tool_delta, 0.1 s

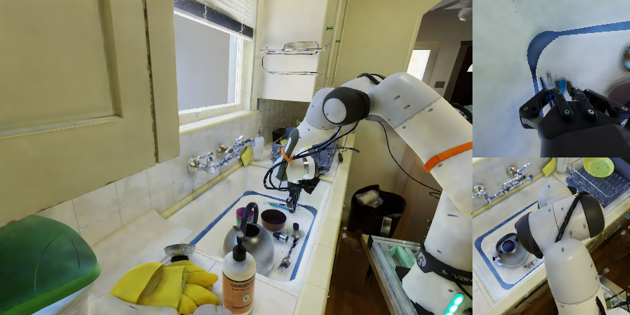R 303 621 1004, 4 100 5, -56 7 -83, 27. Camera 636, 1 33 94, 100 -3 0

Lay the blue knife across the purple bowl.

R499500504500499499499
